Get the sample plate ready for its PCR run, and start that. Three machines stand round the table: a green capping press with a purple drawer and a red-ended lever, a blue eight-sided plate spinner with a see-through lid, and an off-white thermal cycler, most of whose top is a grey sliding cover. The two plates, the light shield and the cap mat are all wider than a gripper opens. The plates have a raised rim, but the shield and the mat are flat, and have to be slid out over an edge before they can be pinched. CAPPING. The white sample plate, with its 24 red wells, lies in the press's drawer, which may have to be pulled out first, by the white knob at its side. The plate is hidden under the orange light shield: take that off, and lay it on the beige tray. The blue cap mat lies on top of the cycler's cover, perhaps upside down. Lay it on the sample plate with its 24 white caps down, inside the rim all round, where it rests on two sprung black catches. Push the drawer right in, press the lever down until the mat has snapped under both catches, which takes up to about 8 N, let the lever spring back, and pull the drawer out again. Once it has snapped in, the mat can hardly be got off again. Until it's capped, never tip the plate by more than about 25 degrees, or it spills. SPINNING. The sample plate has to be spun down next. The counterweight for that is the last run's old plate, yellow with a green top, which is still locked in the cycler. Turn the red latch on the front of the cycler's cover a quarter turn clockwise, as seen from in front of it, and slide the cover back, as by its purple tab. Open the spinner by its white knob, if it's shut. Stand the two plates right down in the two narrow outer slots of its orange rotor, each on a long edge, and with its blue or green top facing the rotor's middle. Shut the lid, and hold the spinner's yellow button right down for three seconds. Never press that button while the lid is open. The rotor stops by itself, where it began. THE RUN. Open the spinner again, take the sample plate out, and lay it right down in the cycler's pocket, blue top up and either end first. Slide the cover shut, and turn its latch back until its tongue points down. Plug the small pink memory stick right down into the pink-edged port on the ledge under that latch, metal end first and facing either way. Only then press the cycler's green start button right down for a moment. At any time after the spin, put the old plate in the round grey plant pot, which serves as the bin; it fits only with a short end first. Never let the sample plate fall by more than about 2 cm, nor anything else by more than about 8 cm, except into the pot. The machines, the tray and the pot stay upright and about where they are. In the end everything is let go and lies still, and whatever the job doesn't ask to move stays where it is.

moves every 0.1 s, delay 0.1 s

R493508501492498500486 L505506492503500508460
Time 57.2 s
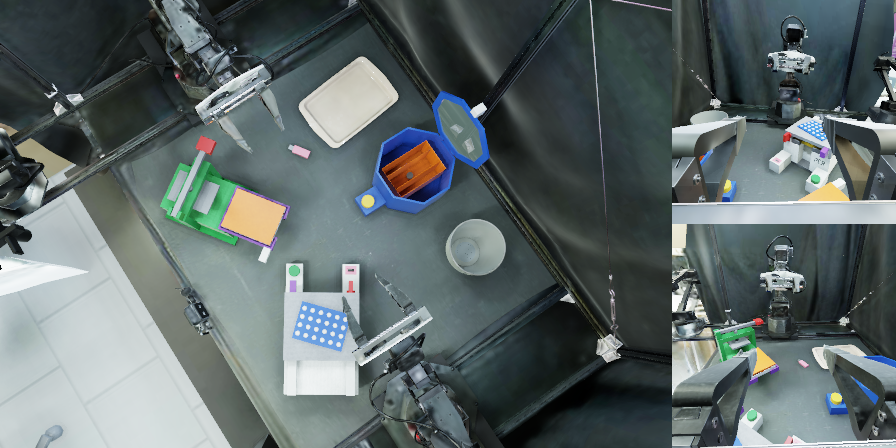C581 R515740261445496584584500555065 L473741328558498419581505558065

R486516501485497501486 L509512485505499515460
R480519500480496500492 L510512478506500519473
R477518498479496500500 L508510475506500520492
R478517496479496500500 L506510474506500520500
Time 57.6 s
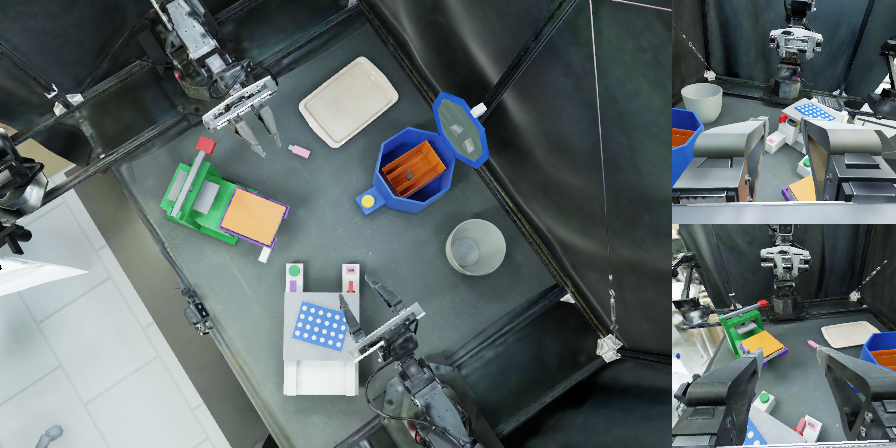C581 R511747261443512581582511556052 L476747323557515419579515559025

R479517495479497499500 L504511474506500520500
R480516494480499498500 L501511473506500520500
R480516492480500498500 L498512472507501519500
R482515490482501495500 L496511472507501518500
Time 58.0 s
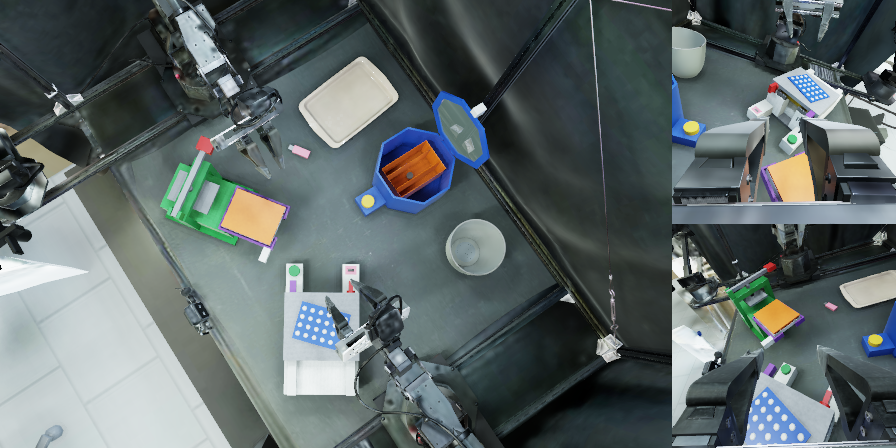C581 R505756260441534573581528552052 L476754314549537421573531560025

R483515489483500493500 L495511473507501518500
R485515487484499492500 L493512474507501518500
R486515486482501494500 L492513474507501519500
R486514483481502494500 L489513474507500519500
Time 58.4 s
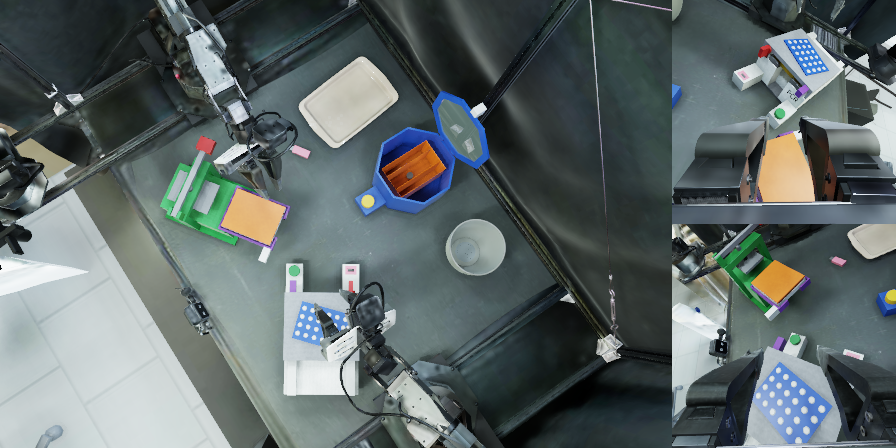C581 R500763256444552565583533545052 L474761307539554425567539563025

R487513481481503493500 L488513475507500519500
R489512479482503492500 L486512475508501518500
R490511478483503491500 L484512475508501518500
R492509477483504490500 L482512476508501518500
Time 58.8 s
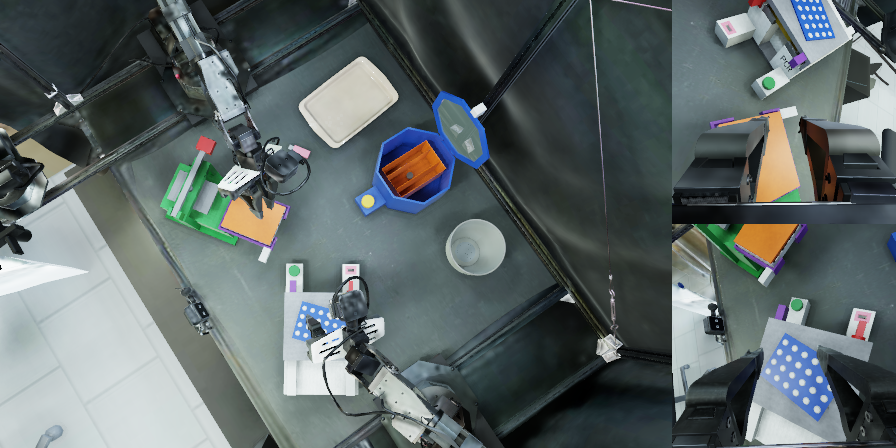C581 R496771249454574549589536529052 L469770298521572434555547569025

R494508476484505490500 L481512477509501518500
R496506475485506489500 L480511478509500518500
R497505474486506487500 L478511478509501518500
R498502473488506486500 L477510479509501517500
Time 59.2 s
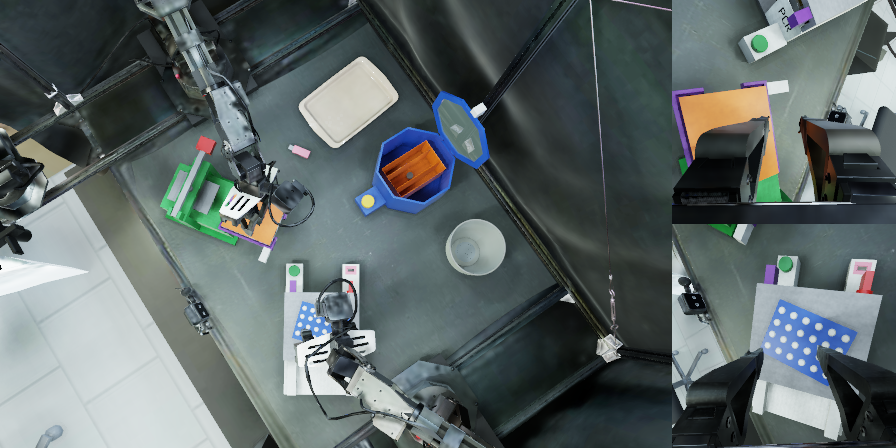C581 R495777240469588535595528514052 L462778291502584445543549576025

R500501473489506486500 L477510480509501516500
R501500476491505487500 L481510484506501512500
R502501479492505488500 L486511487504501509500
R501502482495504490500 L493513490501500505500
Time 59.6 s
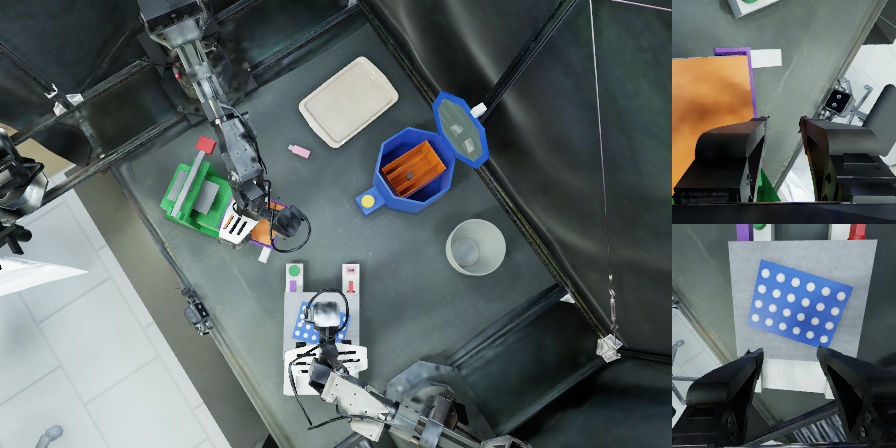C581 R496780231488597522599512502052 L454786286485589456535546581025

R501503485497503492500 L498514492
R499506491499501495500 L500506494
R499509495499500497500 L500500498
R499512498 L499495499
